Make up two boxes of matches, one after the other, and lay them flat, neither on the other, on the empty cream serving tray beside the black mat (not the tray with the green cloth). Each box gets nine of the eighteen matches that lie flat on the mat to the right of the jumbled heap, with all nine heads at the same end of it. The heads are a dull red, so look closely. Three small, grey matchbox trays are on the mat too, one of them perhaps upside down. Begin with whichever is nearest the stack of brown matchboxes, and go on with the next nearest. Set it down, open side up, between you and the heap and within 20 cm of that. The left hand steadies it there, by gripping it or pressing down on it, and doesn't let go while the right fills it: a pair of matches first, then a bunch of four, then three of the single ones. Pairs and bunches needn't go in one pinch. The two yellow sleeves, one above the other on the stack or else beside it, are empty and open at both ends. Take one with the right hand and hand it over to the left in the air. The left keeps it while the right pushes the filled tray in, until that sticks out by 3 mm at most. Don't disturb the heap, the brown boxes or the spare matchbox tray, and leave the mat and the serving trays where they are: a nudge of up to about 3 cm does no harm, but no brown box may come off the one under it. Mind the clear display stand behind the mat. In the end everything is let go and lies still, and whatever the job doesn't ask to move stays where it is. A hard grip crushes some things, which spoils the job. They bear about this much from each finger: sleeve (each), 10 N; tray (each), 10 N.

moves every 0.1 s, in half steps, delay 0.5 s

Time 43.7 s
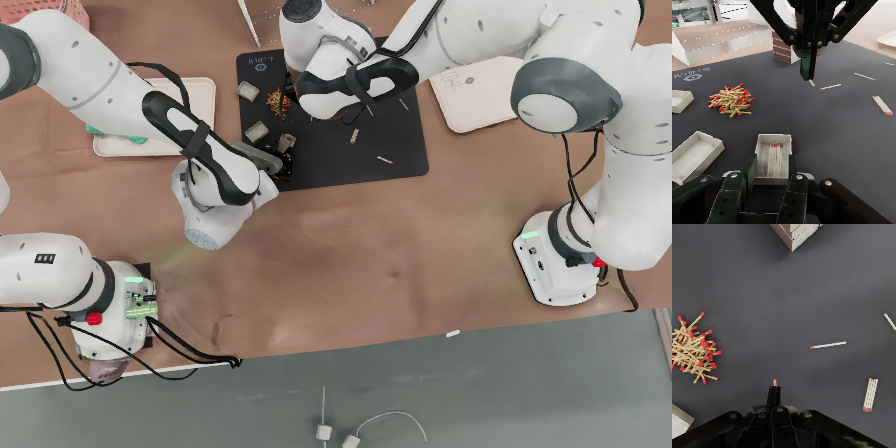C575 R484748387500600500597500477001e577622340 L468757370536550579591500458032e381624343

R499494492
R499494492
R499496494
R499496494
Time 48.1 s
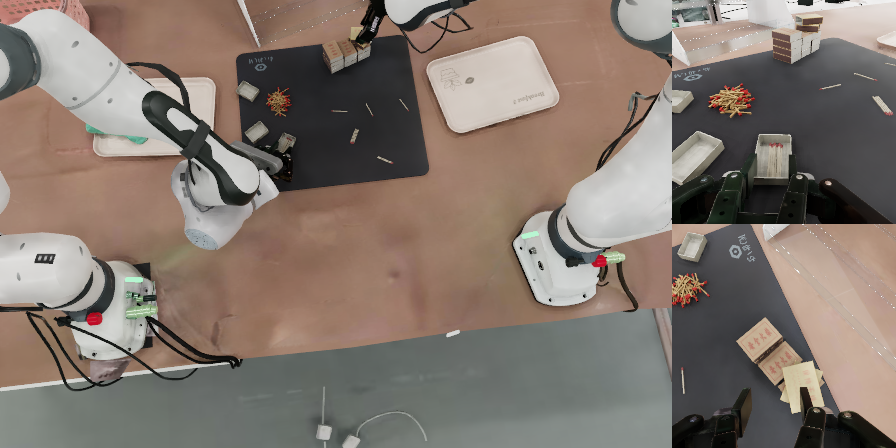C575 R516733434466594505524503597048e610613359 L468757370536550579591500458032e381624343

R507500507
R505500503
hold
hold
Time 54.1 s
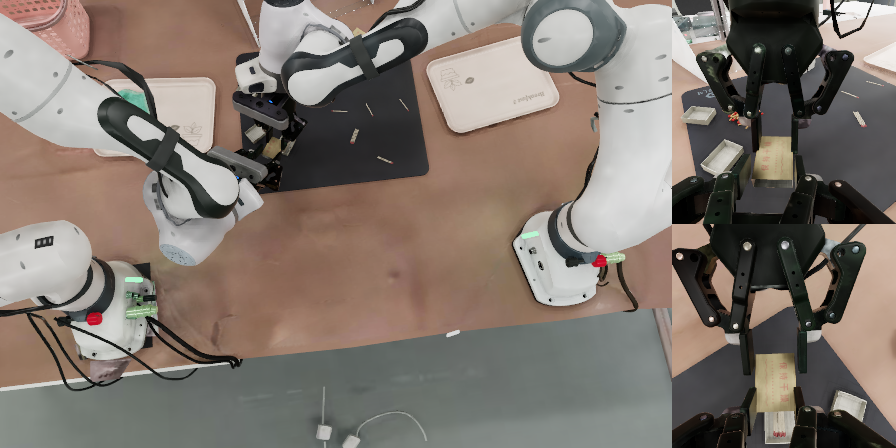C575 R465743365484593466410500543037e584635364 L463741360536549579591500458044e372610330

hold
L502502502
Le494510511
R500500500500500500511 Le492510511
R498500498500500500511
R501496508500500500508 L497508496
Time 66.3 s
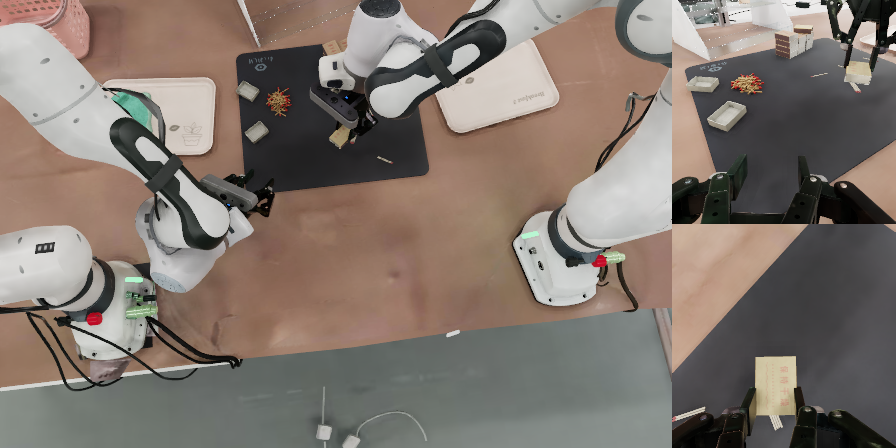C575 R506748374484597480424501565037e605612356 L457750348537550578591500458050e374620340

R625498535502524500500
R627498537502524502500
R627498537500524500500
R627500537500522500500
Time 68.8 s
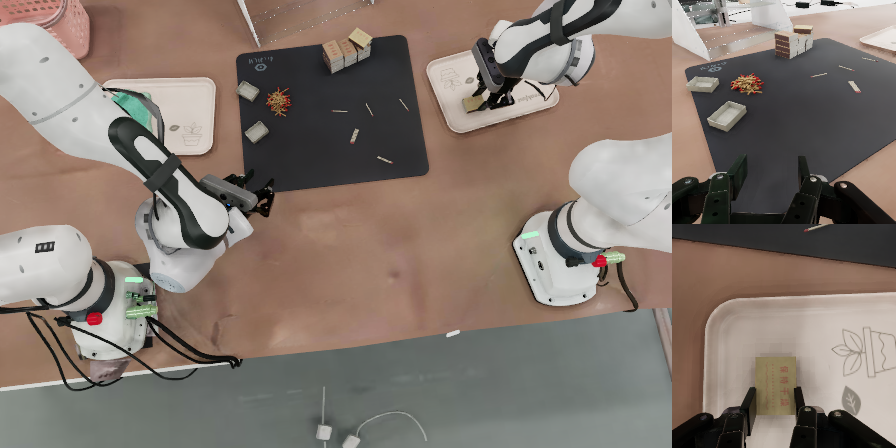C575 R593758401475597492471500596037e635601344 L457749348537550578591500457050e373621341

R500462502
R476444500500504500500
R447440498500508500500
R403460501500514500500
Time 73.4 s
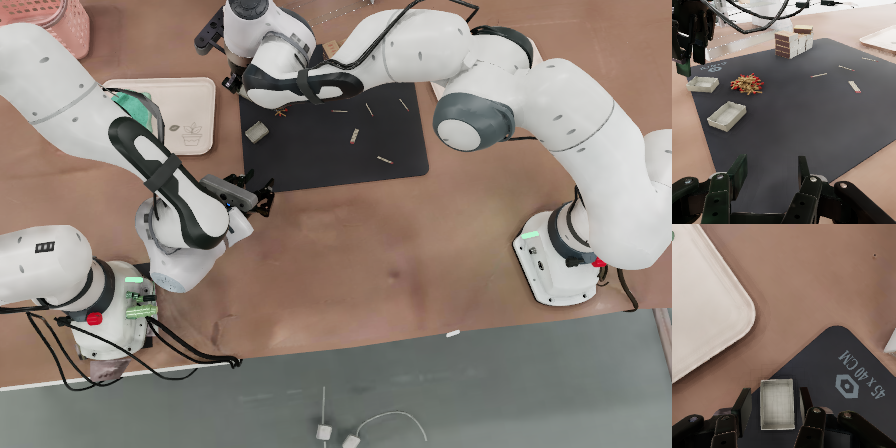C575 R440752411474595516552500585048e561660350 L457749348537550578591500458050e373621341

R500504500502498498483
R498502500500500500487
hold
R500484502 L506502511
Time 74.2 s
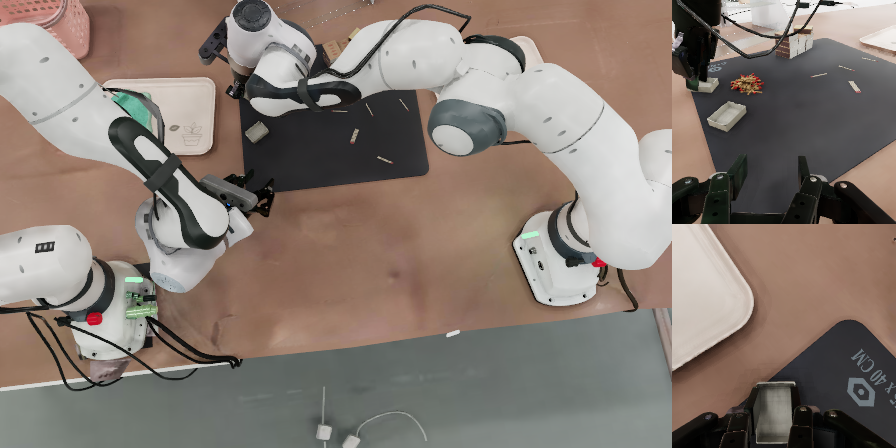C575 R440759411474595515551500586032e561665351 L457749348537550578591500458050e373621341

R540490459502548500500 L517510528
R549508450504556499500 L515510528e512502500
R534504472502544502500 L508504515e515494496
R549496454504556497500 L514504522
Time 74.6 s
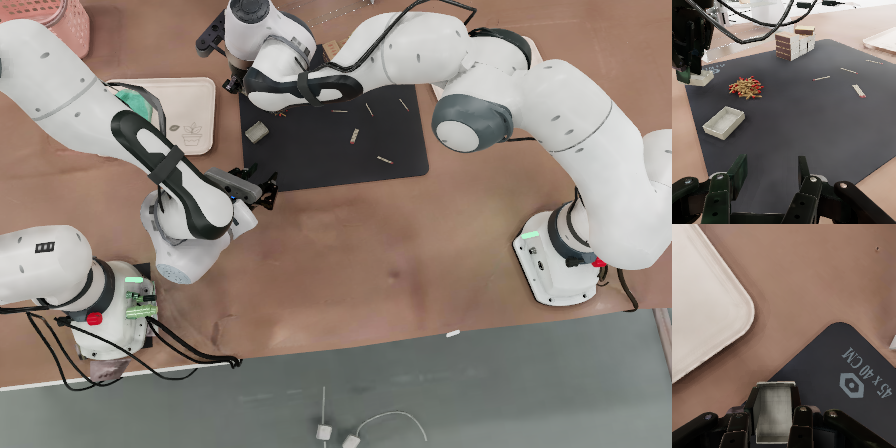C575 R441751410475595516556501583032e561658349 L460750353536550579591500458050e373622341

R535496464500548500500 L505502507
R552502447502560498500 L504504514
R535500466500548502500 L506502509
R554498447504562497500 L505502505e510496496
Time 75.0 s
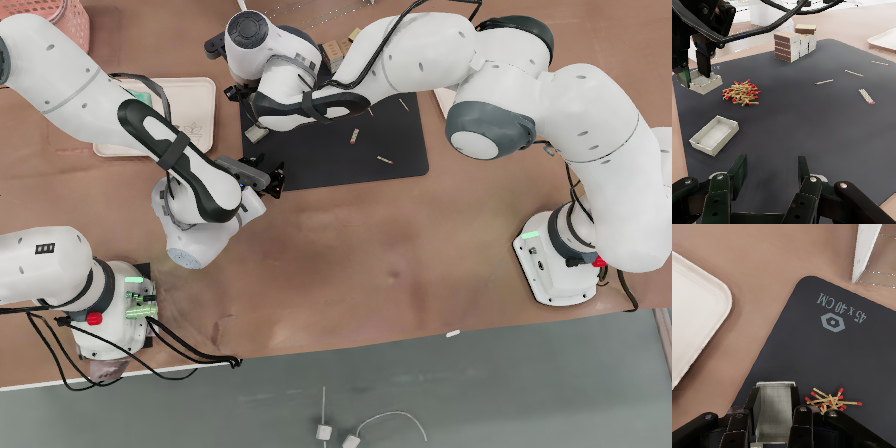C575 R449749401483595524583501556032e562644341 L463753360536550578591500458050e373623343

R568498429502592500500 Le511494494
R567514423501584496500
R542524431502562500500
R516536473500532500500
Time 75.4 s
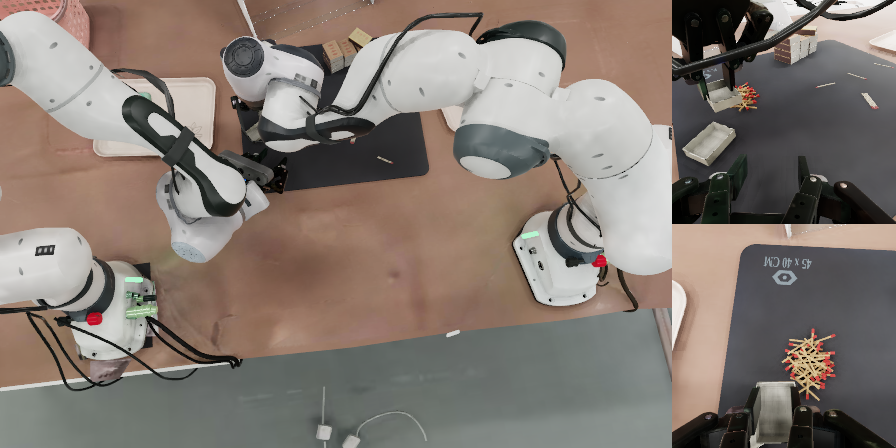C575 R457749391494595529598500520032e562637331 L464753363536550579591500458050e375623342

R499536492500508500500
R490518498
R496506499
R500496502
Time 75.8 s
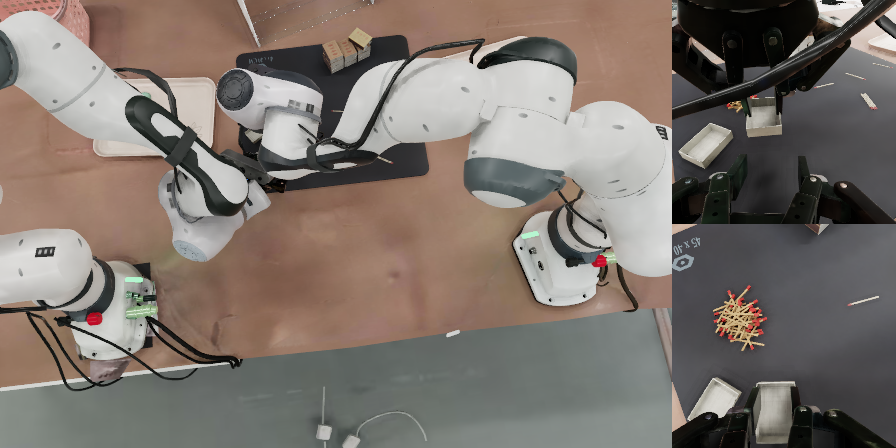C575 R469750376511595528594499466032e562633321 L465753363537550578591500458050e376622342

hold
hold
hold
hold
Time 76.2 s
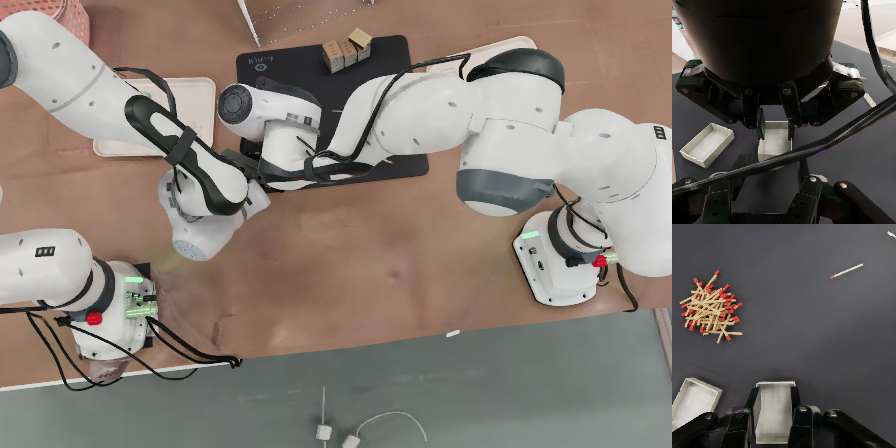C575 R470756374513595527591499458032e560635319 L465753363537550578591500458050e376622342

R500508500
R500518500
R498520500
R496516501
R496504499500500500515
R498504498500500500515
R498486500500500500511
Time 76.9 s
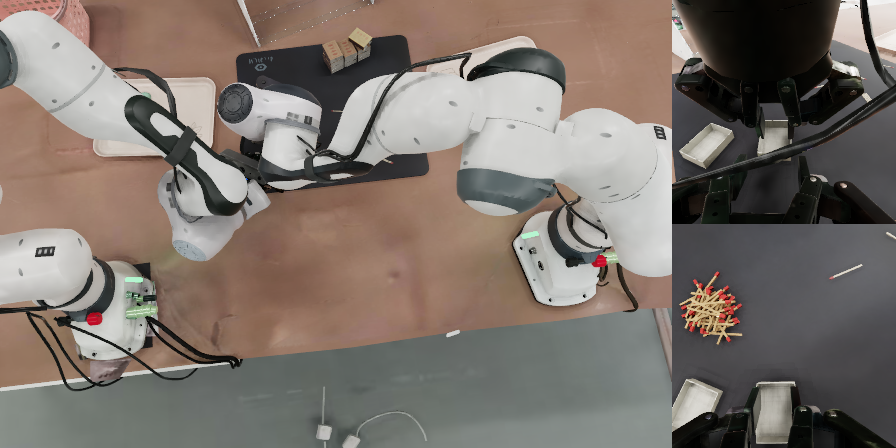C575 R470757374513595527591499458032e560635320 L465753363537550578591500458050e376622342

R497468505
R522450501498484498500
R548448495493466497500
R592470481488444498471
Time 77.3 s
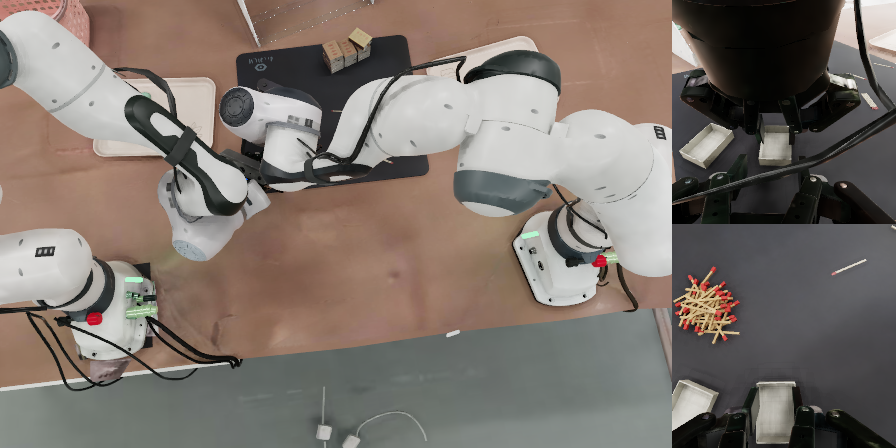C575 R470759374513595528591499458039e560636320 L465753363537550578591500458050e376622342

R618490475483426497471
R631504471483420497475
R625500472483420497485
R623496471483422495495
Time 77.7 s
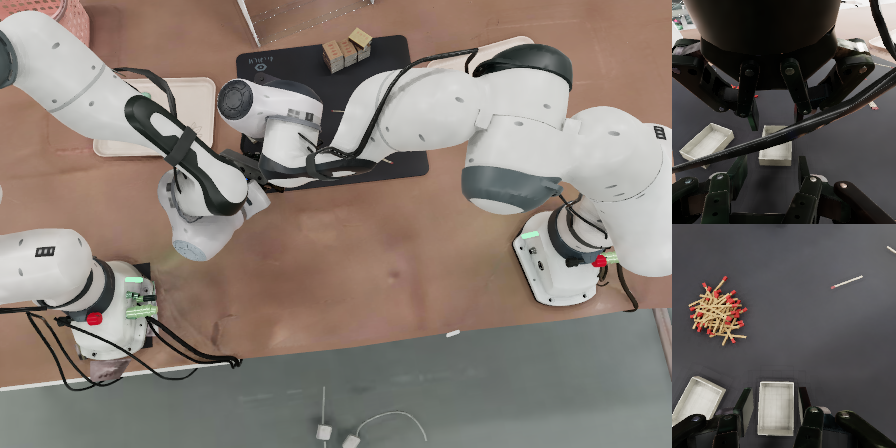C575 R470753374513595528593499462046e561633319 L465753363537550578591500458050e376622342

R623498473481422495500
R619498471481422497500
R570498481488454500500
R570496481490456498500
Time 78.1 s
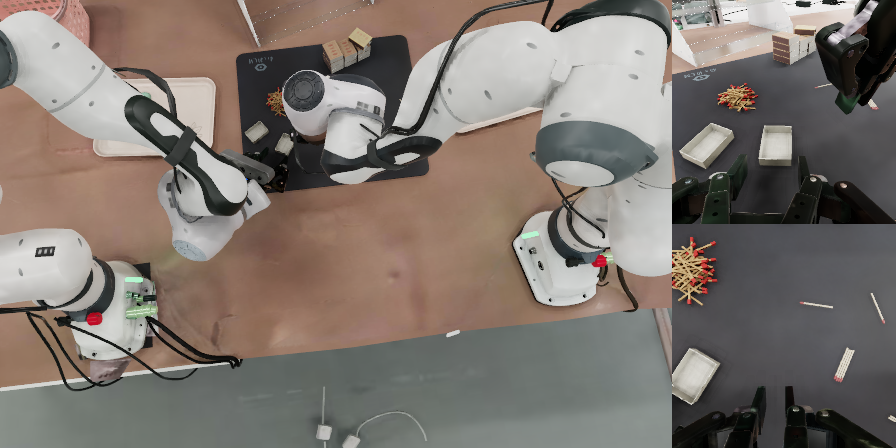C575 R496749369503598521598493519019e580612322 L465753363537550578591500458050e376622342

R544500485493464497500
R567502485490464498500
R571506485490450498500
R554514485491466497500
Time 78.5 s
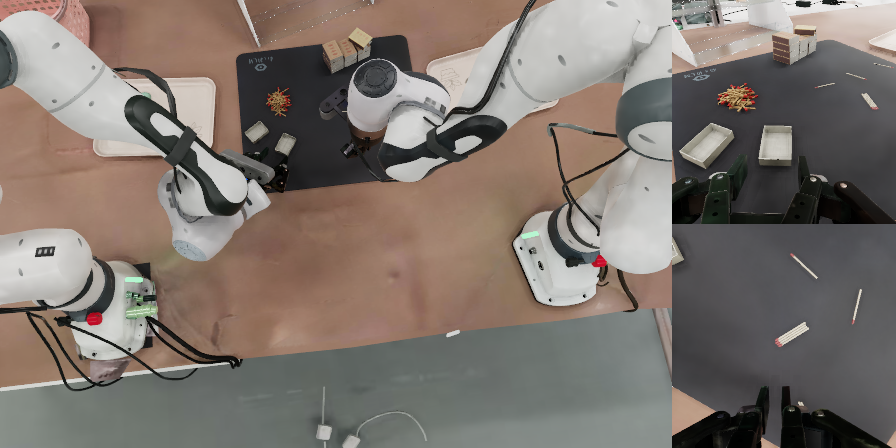C575 R518749364500599510576494565016e596603325 L465753363537550578591500458050e376622342

R522512497498488500500
R496510499
R498506500
R496500503
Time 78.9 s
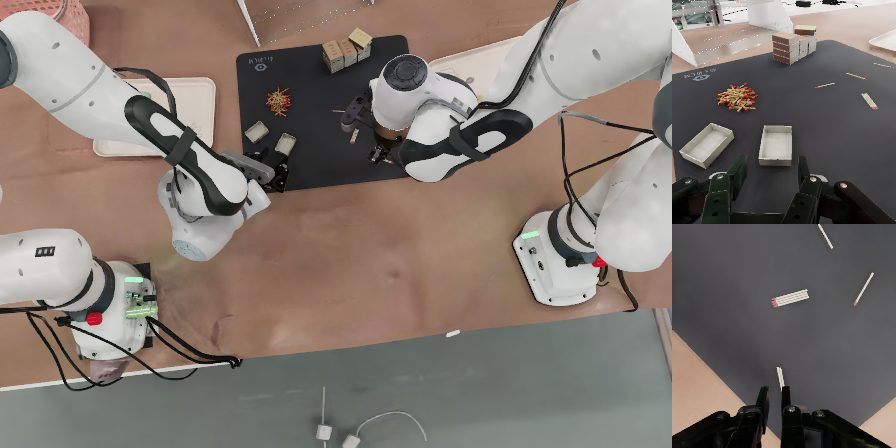C575 R533749360500600503550498587016e604599324 L465753363537550578591500458050e376622342

R496498503
hold
hold
hold
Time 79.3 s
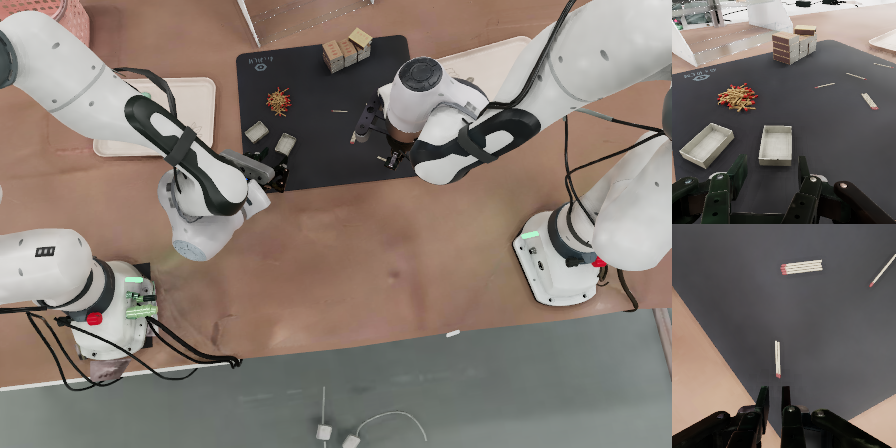C575 R538751359501600500541500591016e606598323 L465753363537550578591500458050e376622342

hold
hold
R481522509 L509508517
R464542516 L515516534
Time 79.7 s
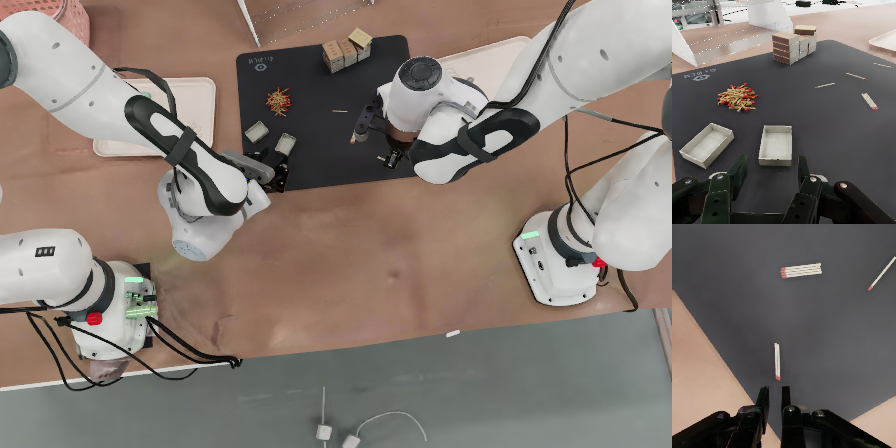C575 R537751359500600500541500591016e605599324 L465753363537550578591500458050e376623342

R462550518 L518522536
R476538512 L516522526
R490514504 L510510511e518502499
R496506501 L507506507e519494493
R498504500 L504504501500500500482
R498504500 L502502502500500500482
R498504500500502502483 L498504502498500500485
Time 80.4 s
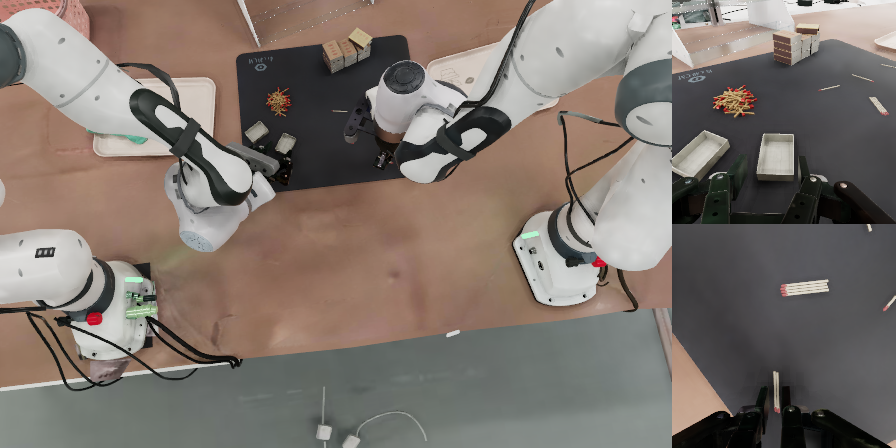C575 R532759362501600500540500592016e597603329 L467756369536550579591500458050e376625344

R498504500500502502483 L500504502500500500495
R500484500500500502487 L500506502
R502460500 L500508502e514498496
R479438505500520500500 L502508500e514496496
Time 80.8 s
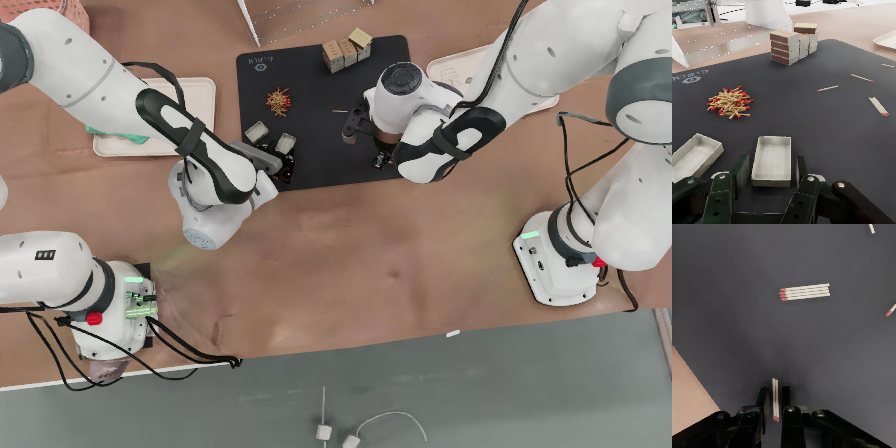C575 R531760362501600500540500592016e596604329 L468757370537550578590500457042e378625344

R457434509498538498500 L500506500
R411464524498566498500 L500504500
R384490536500590500498 L500504500
R367506541502596498498 L500504500
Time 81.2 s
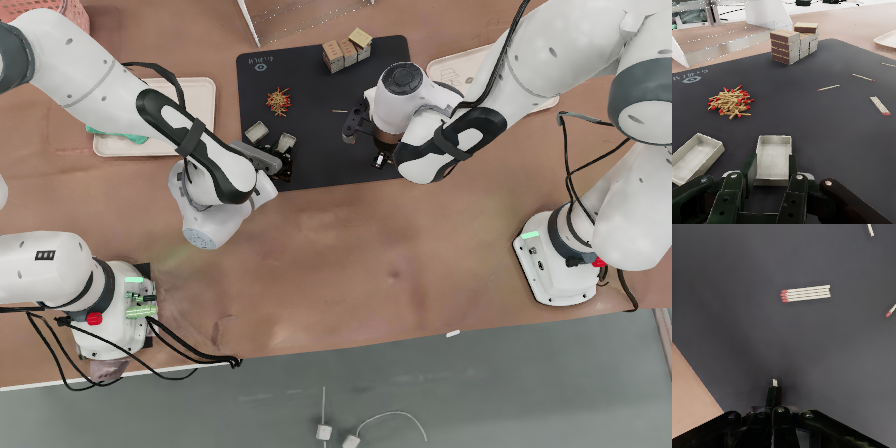C575 R531758362500600500541500591002e596603329 L468757370537550579590500457032e379625344

R370500539500598498498
R373490540500598498498
R373494542500596500498
R382504535500586498498
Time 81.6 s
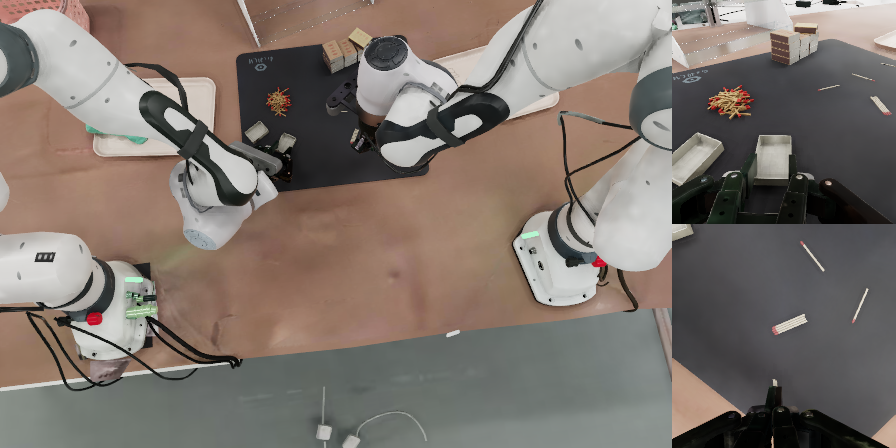C575 R519747366499600500572501569002e597603327 L468757370537549579590500457032e380625343

R391506529500576500498
R433508515500544498498
R466510503500516500498
R491508497
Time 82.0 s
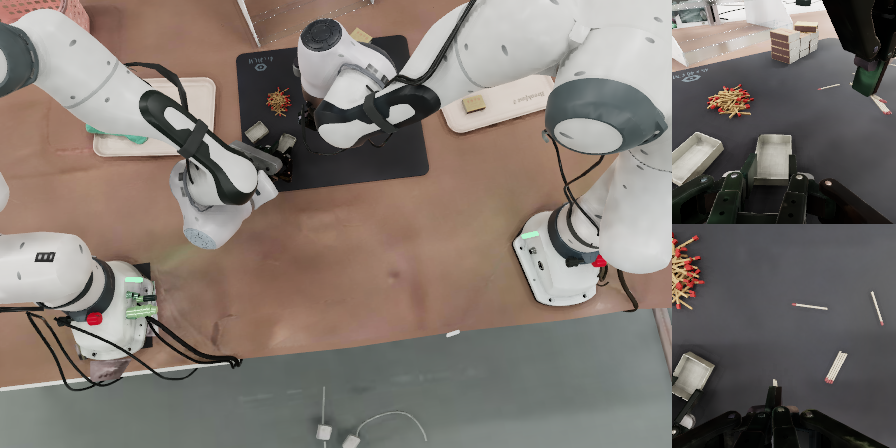C575 R495747374500600500599500511002e583612331 L468757370537550579590500457032e380625343

R496500501
hold
hold
R491514481500502500498
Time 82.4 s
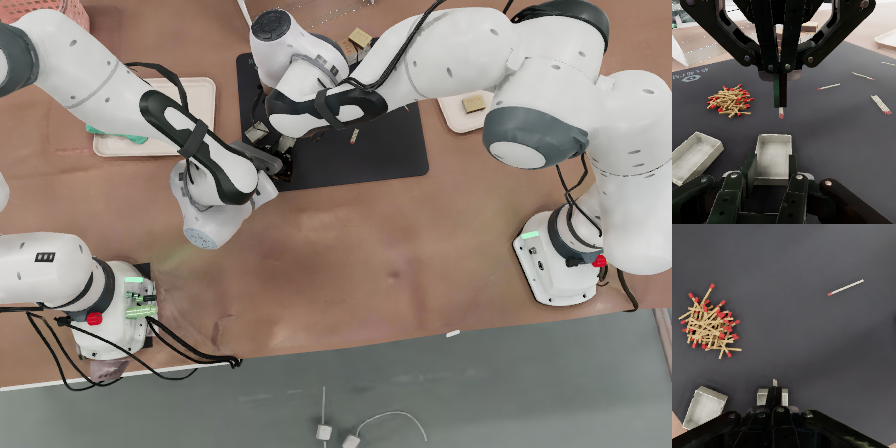C575 R474749379501600500592499460002e569626332 L468757370537550579590500457032e380625343

R482530462500504500498 L500502500
R479534459
R481526471
R492508489
R495504495
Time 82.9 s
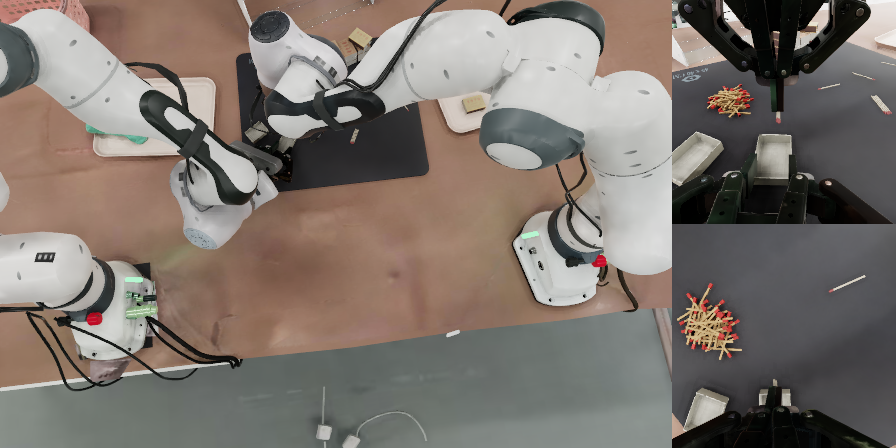C575 R474750379500600500591500458002e568628332 L468757370537550579590500457032e380625343

R497502496500502500514
R498500498500502500507
R501482504
R507464507
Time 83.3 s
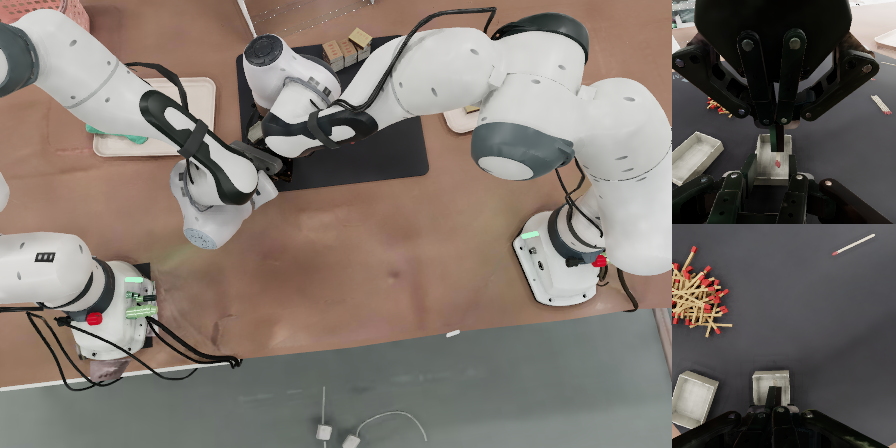C575 R471755373501600500590500457002e565630330 L468757370537550579590500457032e380625343

R550458506500496500515
R592464504500492500515
R632486500500490502511
R643496496500490502500 Le507496495
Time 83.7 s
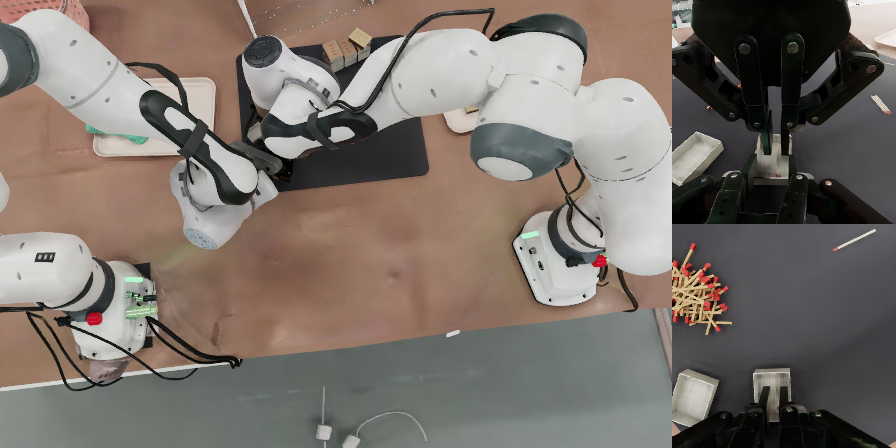C575 R470755372500600500590500456011e566629329 L468757370537550579590500457032e380625343

R637506493500490502500 Le509496494
R623508495500490502500
R572512497500494502500
R532518499
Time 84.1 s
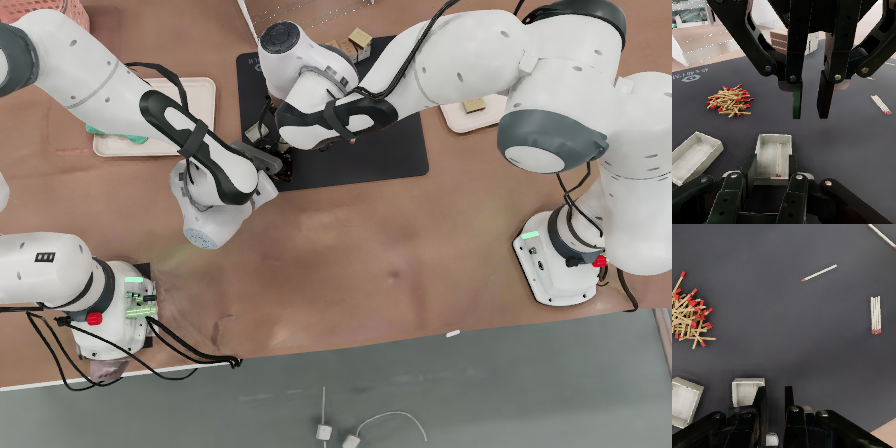C575 R483748374501600500591499460022e573620329 L468757370537550579590500457032e380625343

R498512498
R498506498
hold
hold
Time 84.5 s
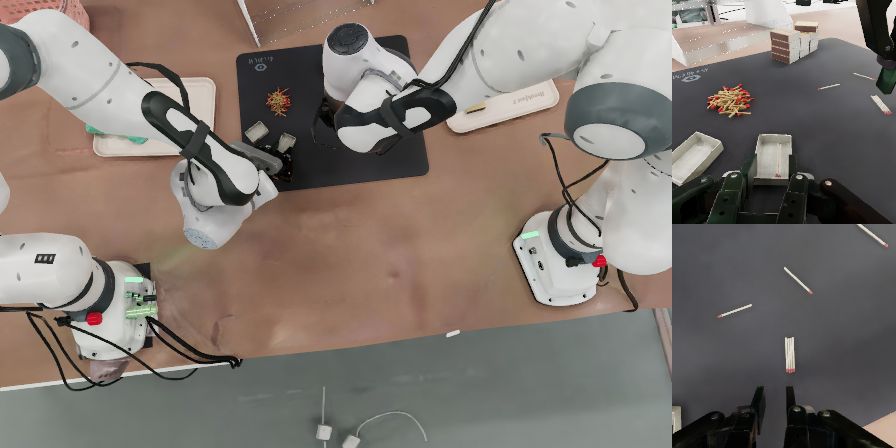C575 R507749373501600499594499466024e587609327 L468757370537550579590500457032e381624343

hold
hold
R507520517
R513542534
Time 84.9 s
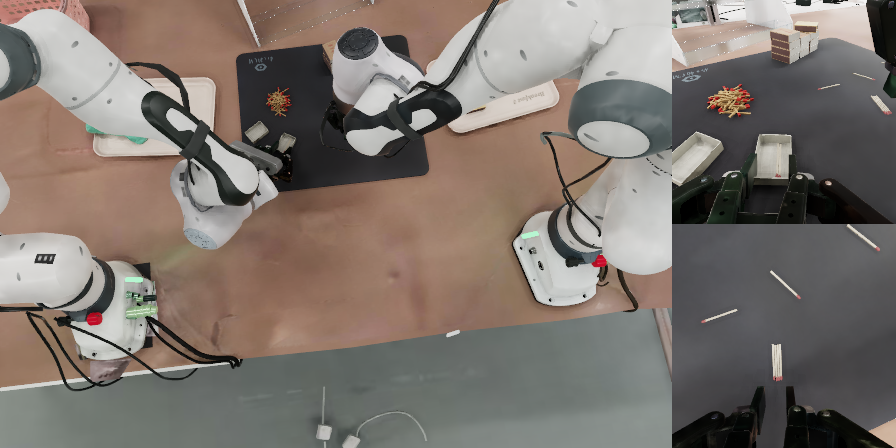C575 R511751373500600500594500466024e587608328 L468757370537550579590500457032e381624343

R512548539
R502538524
R494514503
R496510501
R498506502
R498504500
